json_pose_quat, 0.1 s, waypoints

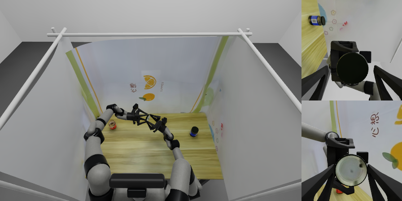R 474 -22 270, 45 81 37, 88 -47 -3, 56. L 480 -2 267, -8 -100 -1, 3 -1 100, 79. Camera -109 -44 1189, 63 1 -78, 2 -100 0
{"right": {"position": [0.474, -0.022, 0.270], "rotation": [0.431, -0.488, -0.279, -0.706], "gripper": 0.056}, "left": {"position": [0.480, -0.002, 0.267], "rotation": [0.702, 0.710, -0.017, -0.041], "gripper": 0.079}}

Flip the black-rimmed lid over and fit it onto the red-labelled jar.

{"right": {"position": [0.474, -0.022, 0.271], "rotation": [0.432, -0.490, -0.278, -0.704], "gripper": 0.050}, "left": {"position": [0.480, -0.007, 0.267], "rotation": [0.701, 0.712, -0.018, -0.041], "gripper": 0.050}}
